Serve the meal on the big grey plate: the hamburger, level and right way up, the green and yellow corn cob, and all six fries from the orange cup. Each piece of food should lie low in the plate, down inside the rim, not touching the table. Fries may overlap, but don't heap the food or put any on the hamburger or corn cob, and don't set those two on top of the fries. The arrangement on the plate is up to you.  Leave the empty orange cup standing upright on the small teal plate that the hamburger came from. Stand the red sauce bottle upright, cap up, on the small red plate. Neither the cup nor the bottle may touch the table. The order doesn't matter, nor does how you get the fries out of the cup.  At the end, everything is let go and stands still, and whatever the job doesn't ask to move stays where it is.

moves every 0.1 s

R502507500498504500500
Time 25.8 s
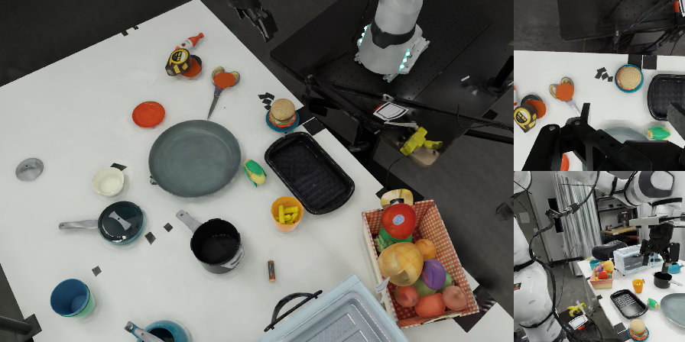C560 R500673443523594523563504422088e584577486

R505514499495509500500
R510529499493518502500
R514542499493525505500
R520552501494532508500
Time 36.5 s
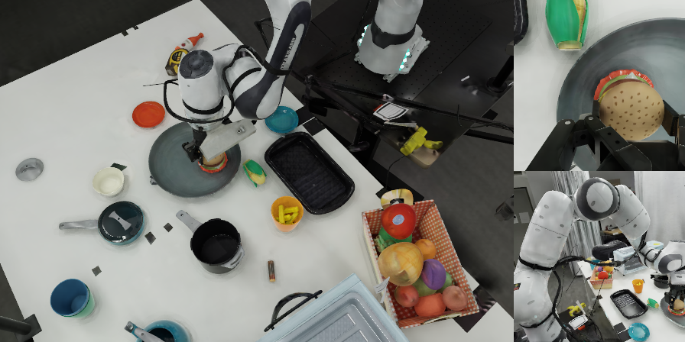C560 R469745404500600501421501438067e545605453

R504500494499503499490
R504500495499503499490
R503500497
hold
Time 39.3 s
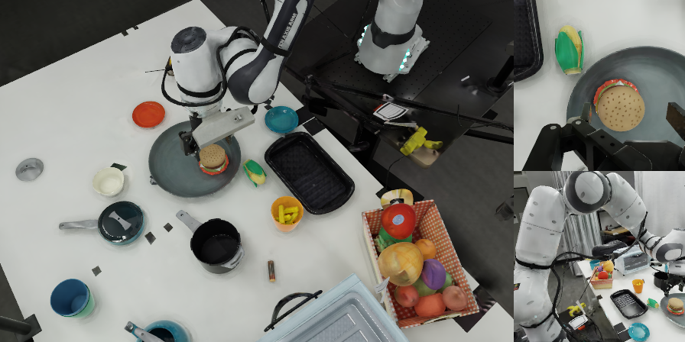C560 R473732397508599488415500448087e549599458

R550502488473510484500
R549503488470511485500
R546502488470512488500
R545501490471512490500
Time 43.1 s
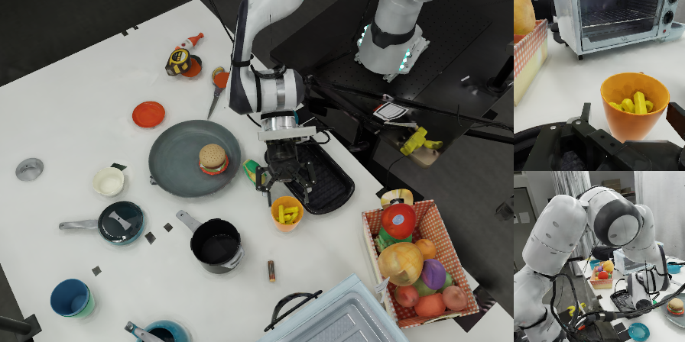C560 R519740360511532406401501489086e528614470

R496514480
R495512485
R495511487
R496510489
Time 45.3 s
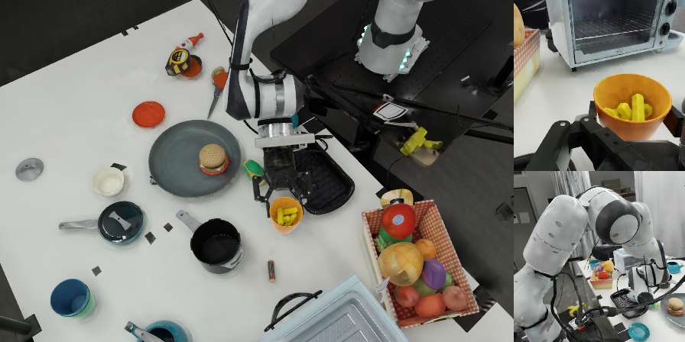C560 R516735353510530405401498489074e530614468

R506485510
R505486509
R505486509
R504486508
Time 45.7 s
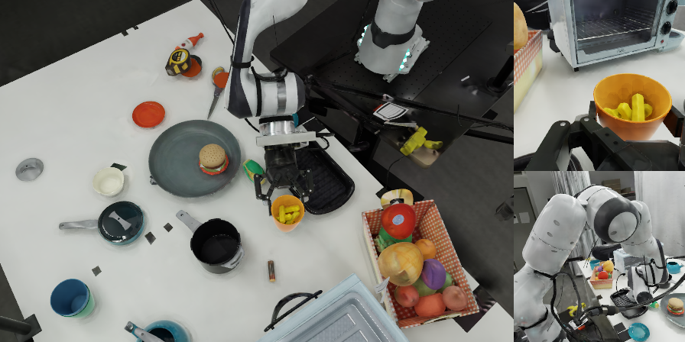C560 R517734354510531405401500489074e531612468

R502487506
R501491503
R500495501
hold
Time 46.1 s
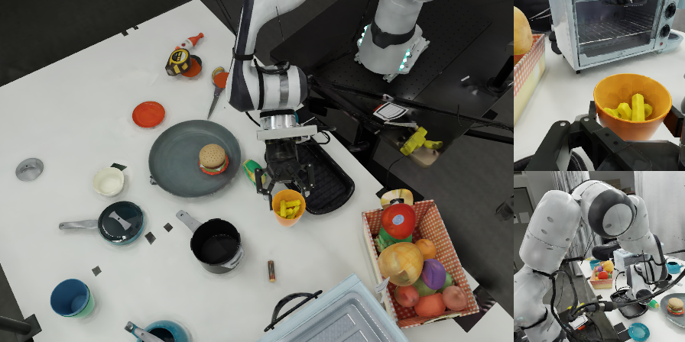C560 R518731356510532406401500489074e533609469

R500501498
R500502498
R500501498
R499502498
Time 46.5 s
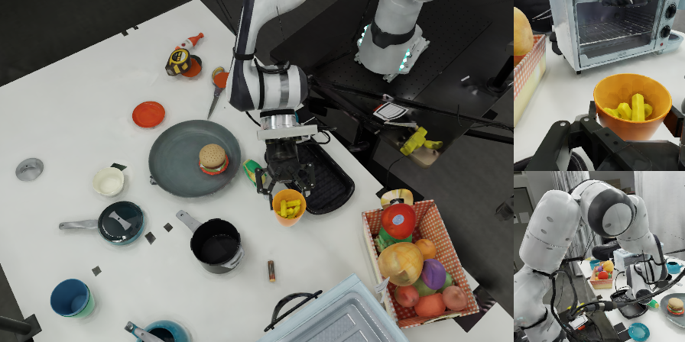C560 R518731356510531406401500489074e533609469

R499502498
R499503498
R499503499
R498503499
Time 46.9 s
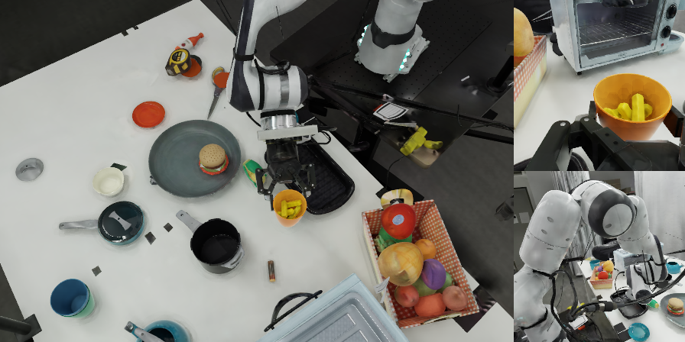C560 R518731356511531405401501489074e533609469

R498502499
R497501499
R497501498
R498500499
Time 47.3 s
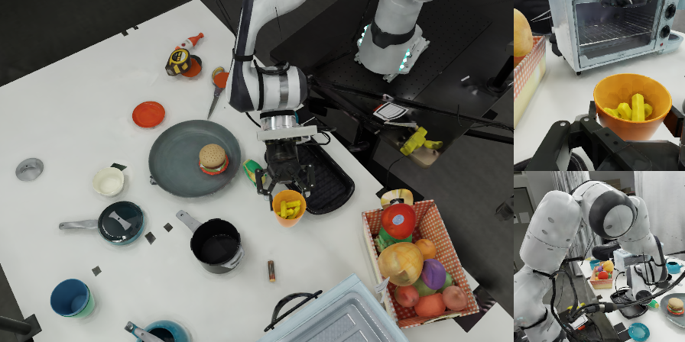C560 R518731355510531405401501489074e532609469

hold
hold
hold
hold
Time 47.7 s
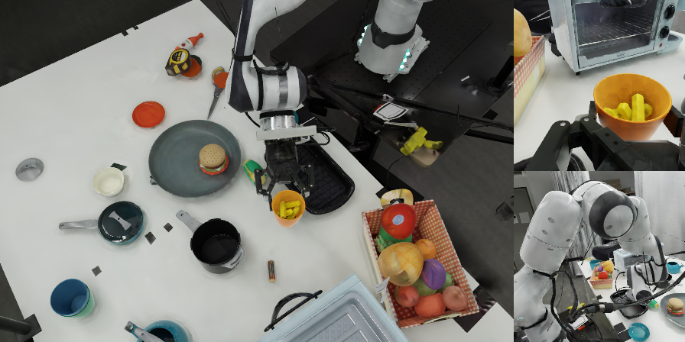C560 R518731355510530405401501489074e532609469

R495494504503499501490
R490486507506498501490
R476477517512497501490
R465468526518497502490
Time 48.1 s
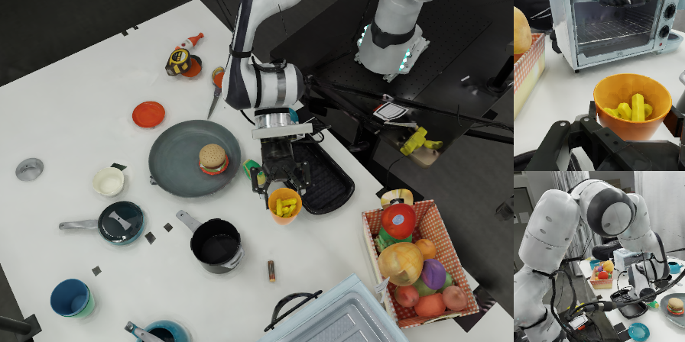C560 R514730357513534407401500486074e534607470

R452465536523497503490
R444465542526497504490
R440472547527497504490
R437479549527498504490
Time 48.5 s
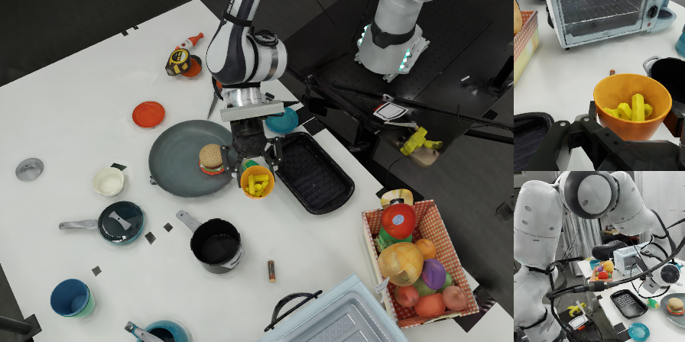C560 R497722369517555418402499479074e542598472

R434488549527499504490
R432494548527499505490
R430497547527499505490
R429498545526498505490
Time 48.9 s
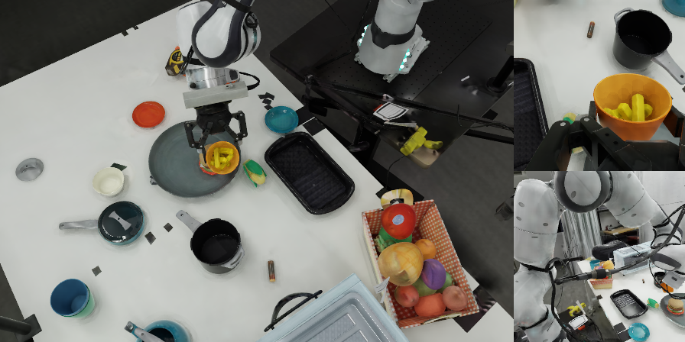C560 R476721386516577438403499474074e544596472

R429499543524498505490
R428503540523497505490
R434511534521498505490
R440518528520498505490
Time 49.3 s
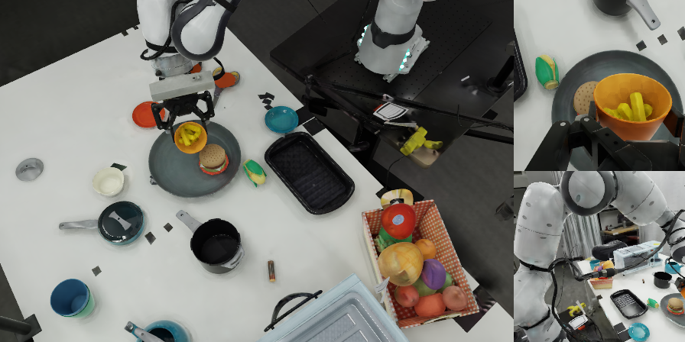C560 R456722402512591460405500470074e541600469

R454524516521499506490
R465526506523499507490
R479524494526500508490
R488521486528501509490
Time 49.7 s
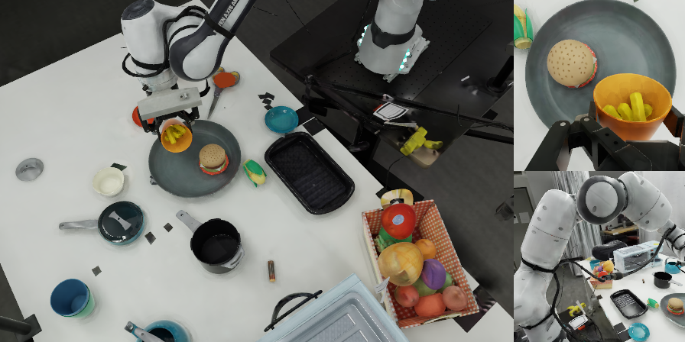C560 R447730408506599484406501467074e538608461

R494517482529501510490
R496514482529502511490
R495511485527502511490
R494509488525502510490
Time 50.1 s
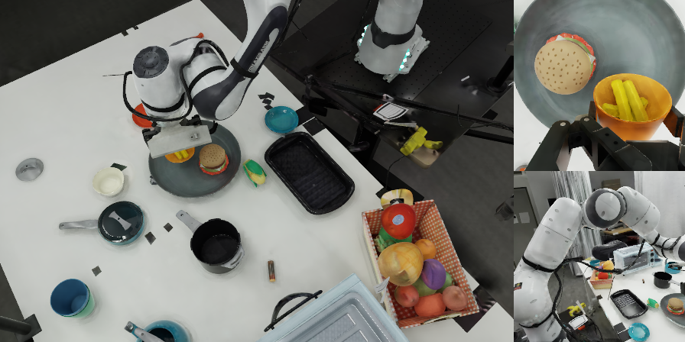C560 R448736404497599514406502467074e541614448

R492506492523502510490
R491504494521502509490
R491502496520501509490
R491500496520501509490
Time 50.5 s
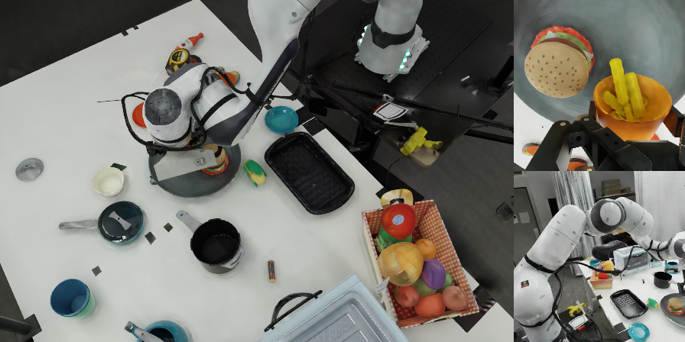C560 R447738405490592537405502468074e543621439

R492499497519501509490
R492498497519501509490
R492497497517501508490
R492497498516500508490
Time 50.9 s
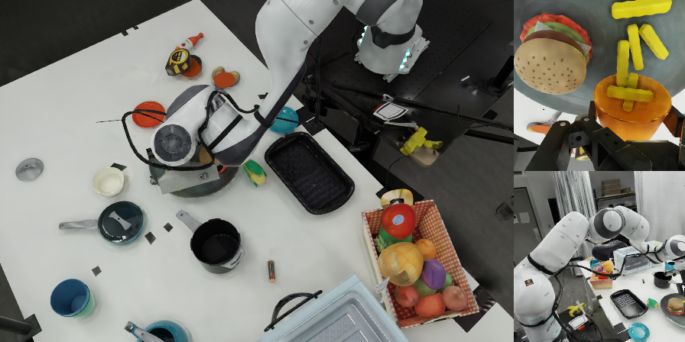C560 R446738407484582554405502468074e545629432

R492496499516500508490
R493496500516500508490
R494496499516500507490
R494496499515500507490
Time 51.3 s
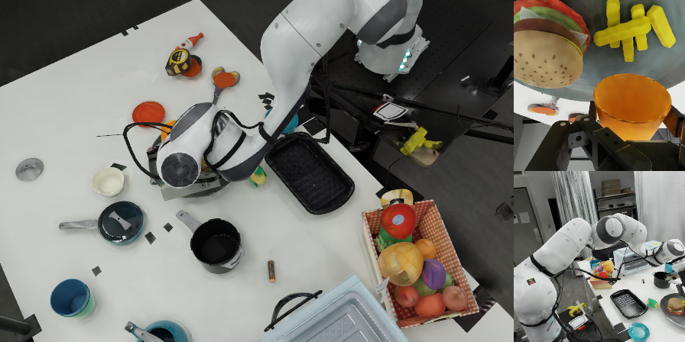C560 R445736409480571568405502469074e546636428

R494497497513500507490
R494497496510500506490
R496498494506500504490
R497499493503499503490
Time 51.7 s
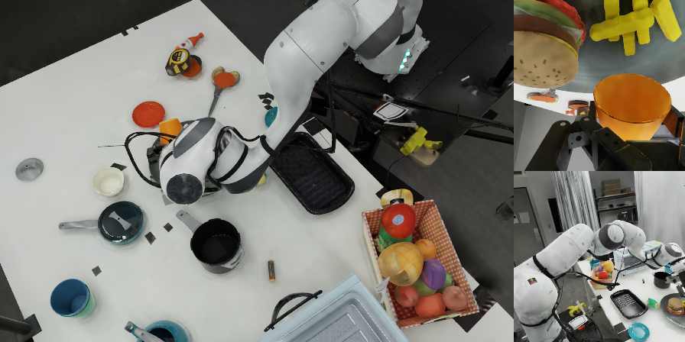C560 R444736411477562575405502469074e546643426

R498498492
R499498493
R500498493
R501499494
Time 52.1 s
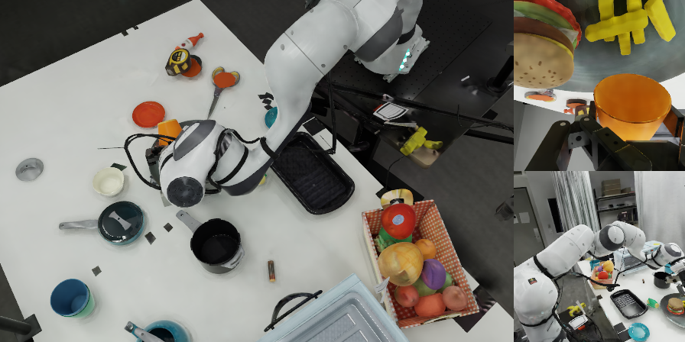C560 R444735410476561575405501468074e546644426

R501500496
R501501498
hold
hold
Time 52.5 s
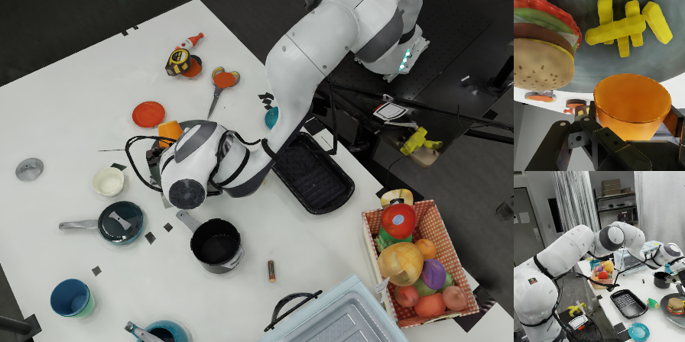C560 R444736409475561575405500468074e547644426

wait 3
R500496500495500498490
R500493500490500497490
R501486499480500493490
R504481500471501489490
R517474504463501485490
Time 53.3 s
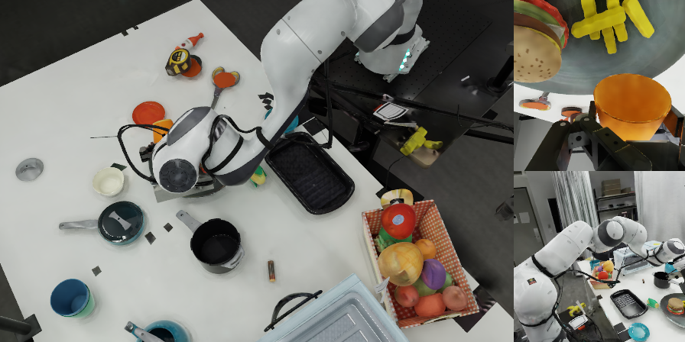C560 R440733408476572565405498469074e546636429

R528468507459501483490
R546467512459501483490
R561469514460502484490
R574477517460502485490
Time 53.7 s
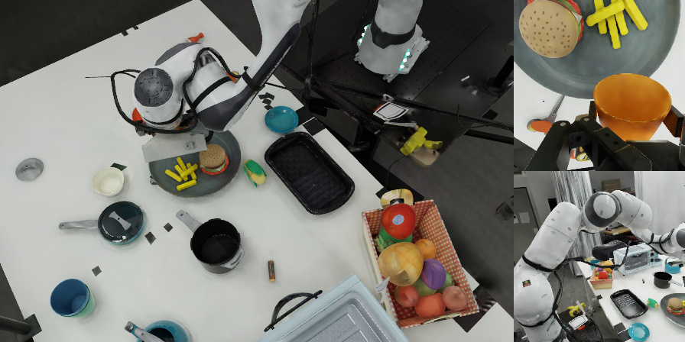C560 R445724411490593535404499473074e546613443

R581483519459502487490
R585488523458502488490
R585490527458502490490
R581489529460503492490
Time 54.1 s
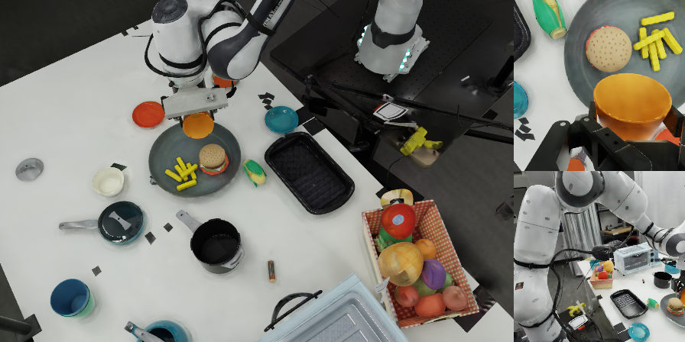C560 R464723416505600495403503476074e553595460

R575489530463503494490
R571489529465504496490
R567489529467504497490
R566490530466505497490
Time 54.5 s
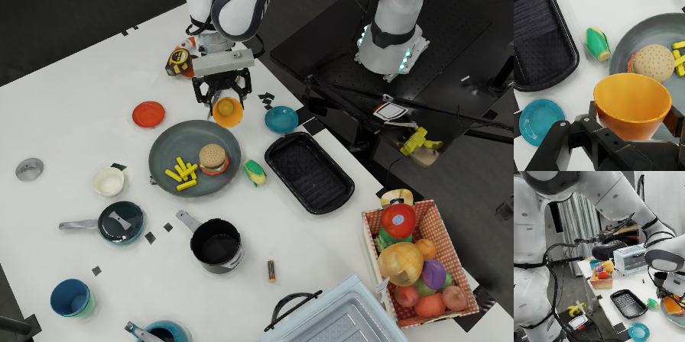C560 R482722422512590458402504479074e560586474

R567491531464506497490
R568493531462506496490
R566494531461506497490
R561500529463507498490
